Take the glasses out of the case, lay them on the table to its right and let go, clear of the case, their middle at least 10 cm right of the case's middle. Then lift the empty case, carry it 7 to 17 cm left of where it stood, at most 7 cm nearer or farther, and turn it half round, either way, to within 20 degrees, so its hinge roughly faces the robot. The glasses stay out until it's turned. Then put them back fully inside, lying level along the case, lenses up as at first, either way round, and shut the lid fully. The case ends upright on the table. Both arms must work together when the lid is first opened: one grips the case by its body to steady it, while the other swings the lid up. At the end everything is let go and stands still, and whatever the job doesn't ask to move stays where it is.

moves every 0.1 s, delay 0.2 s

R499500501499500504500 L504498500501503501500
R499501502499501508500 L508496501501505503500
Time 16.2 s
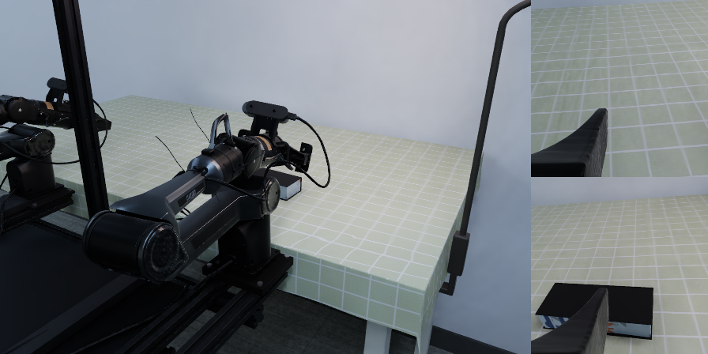C523 R510580472536529589591509460100 L389584543548536580584507446100

R497502506497503519494 L519490502503511506500
R495501509496504527494 L530484504506517509500
R494501513496507536490 L545477505509523511500
R493502516495510540493 L555475506511526511500
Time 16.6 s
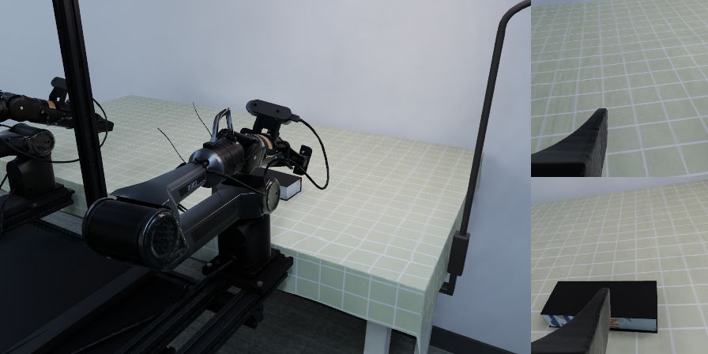C523 R510582473534535587589519458096 L392584543552539576580510441100

R493504518494513542490 L564478504510528510500
R492505520494515541493 L570482502510529508500
R492507521493518539490 L575489498507530506500
R492509522492519537493 L577493495504531503500
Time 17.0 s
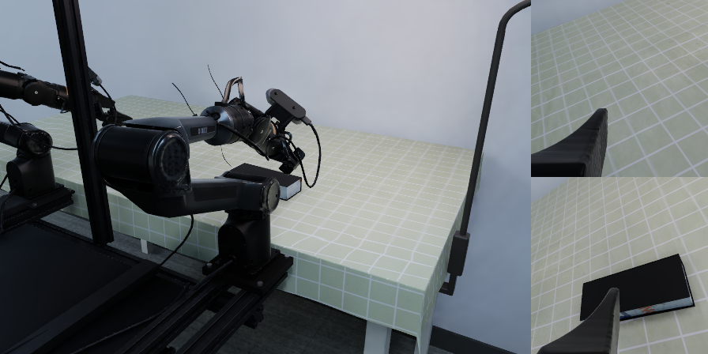C523 R507583478523555580563555445082 L412578545568542560554527420100

R496505515494514524500 L556496494501523501500
R498506517494516522493 L558503487497526500500
R496508519493518524493 L564511484494529501500
R494513523491523528490 L573518479490534500500
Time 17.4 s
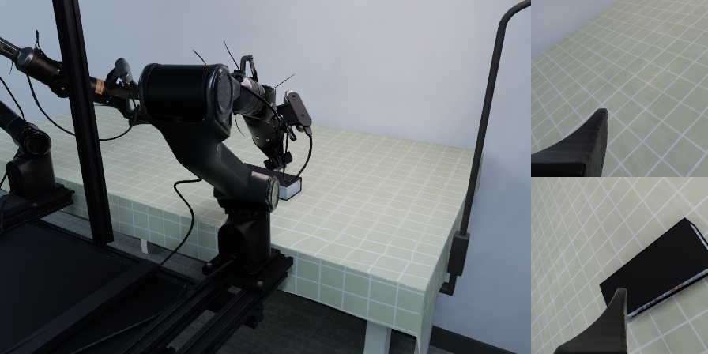C523 R504586483515568572530566431072 L432577543580544540527533410100

R493515524490525528493 L574522473487537500500
R492519523489526527490 L569529466485539500500
R492521523489527526493 L563533462483540500500
R492521520489526522492 L550534461483538501500
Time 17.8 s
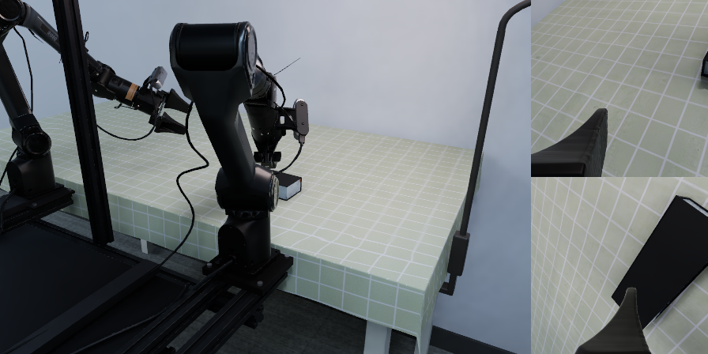C523 R502590490510577563494563423062 L454585538587548507495524403100

R492520518490524519495 L540532460484536502500
R493516513492518513500 L525524467488528502500
R495511509494512508500 L515516475492520501500
R498507504496506504500 L507508484495511501500
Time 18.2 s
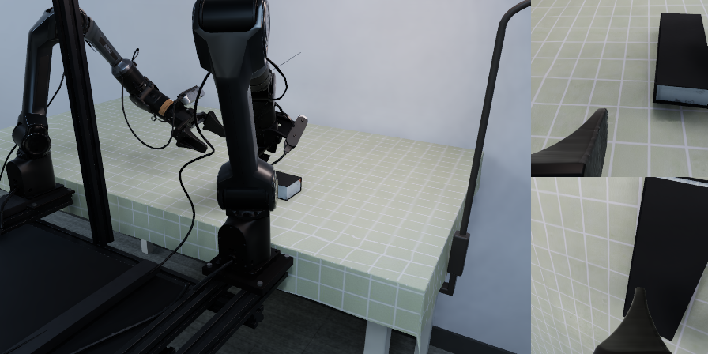C523 R499596496506586551457548424053 L471596529581547465457507410100

R499504501497502501500 L504502491497505500500
R500502500 L502500494498502500500
L501499495
L501500495
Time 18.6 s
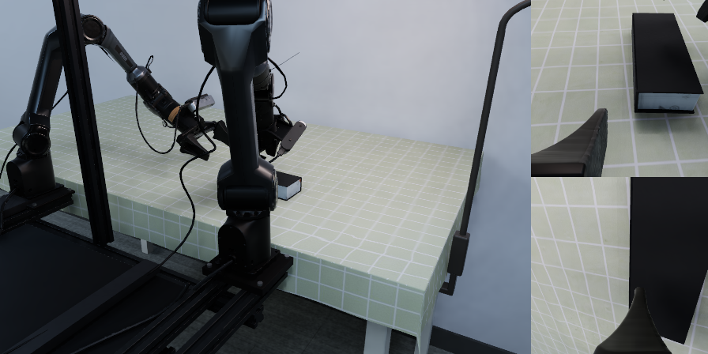C523 R499598498505588548448543426052 L473599525575546453446503416100

L501500495
L501500496
L501500498
hold
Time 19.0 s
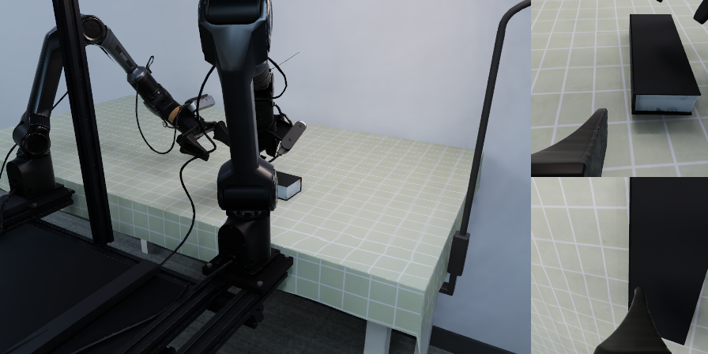C523 R499598498506588547448543426052 L473599524575546452445502416100

hold
hold
R499501501 L505505498501500502495
R499502501 L509511496502501503495
R500503502 L517522491504501506490
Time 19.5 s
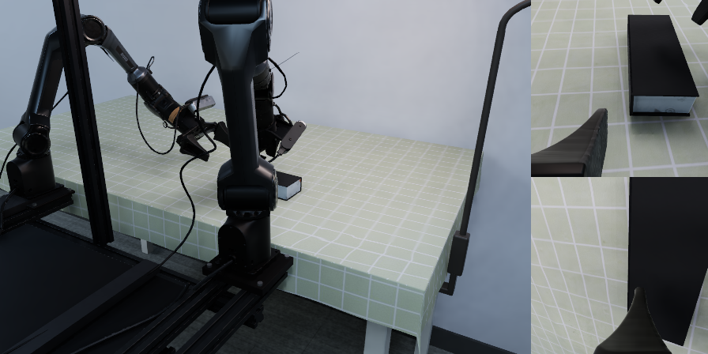C523 R499599498506588546449542425052 L473599523575545451445502417099

R500504502 L522532489506501508492
R500505504502501501500 L523532488506500507500
R499506505502502501500 L521527489504499505500
R499507504 L516519493503499503500
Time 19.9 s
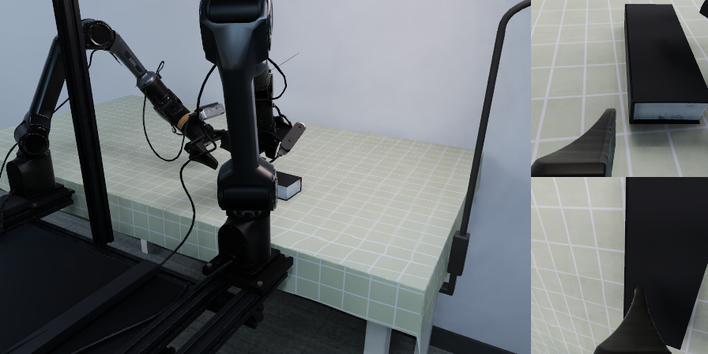C523 R498600498505589545450541424052 L479605519571550450442501418089

R499508502 L513512498502498501500
R500507501 L508507502
R500506500 L505504504
R500504500 L503502504502498500495
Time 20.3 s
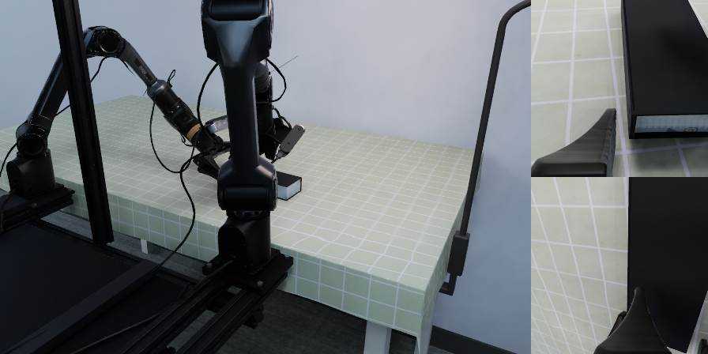C523 R498601499506589546449542425052 L484612515569553450441500419089

R500503499 L502501504502498500495
R500502499 L501501504502498500490
R499502499 L501501505502498500490
R499502499 L501501504502499500490
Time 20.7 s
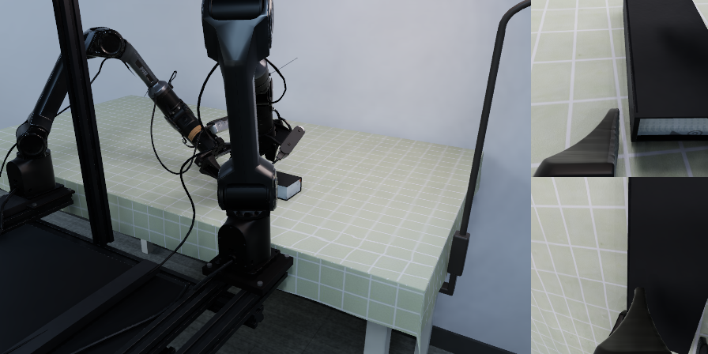C523 R498602500506589546449542425052 L484612515569553451442500418081

R500502499 L500501502501500500490
L500500501501500500490
L500500501500500500490
L500500501500500500490
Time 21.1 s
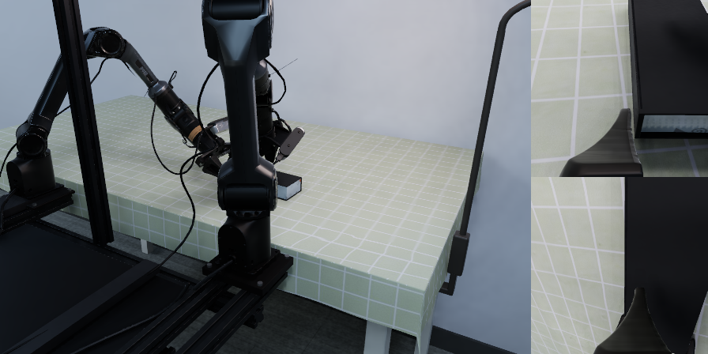C523 R498602499506588546448542426052 L485612516569554452443501418068

L500500501500500500495
R500506501501501501500 L500500501500500500495
R501512502 L500500501500500500495
R503516505 L500500501500500500505
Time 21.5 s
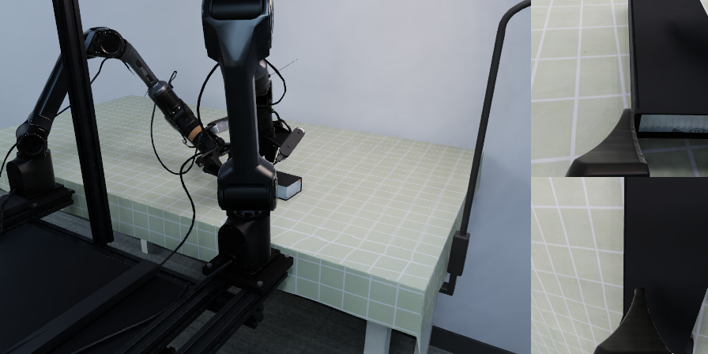C523 R498603499506588547448543426052 L485612516569554452443501418066

R506516508501501502500
R506507508
R505497506
R504487504
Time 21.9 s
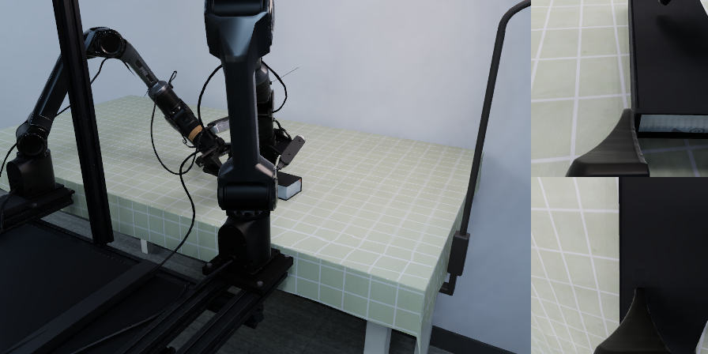C523 R499608501504588547447542426052 L485612516569554452443501418066

R504480503
R505473505
R507470507499501499500
R513468515494502499500
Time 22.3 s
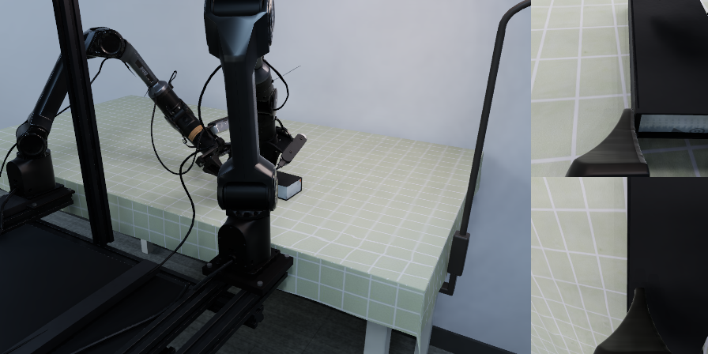C523 R499605502504588547447542426052 L485612516569554453443501418066

R518466522490504499500
R525472529487505499500 L499500497
R528480533485505499500 L499500494
R528491532485504498500 L499500493
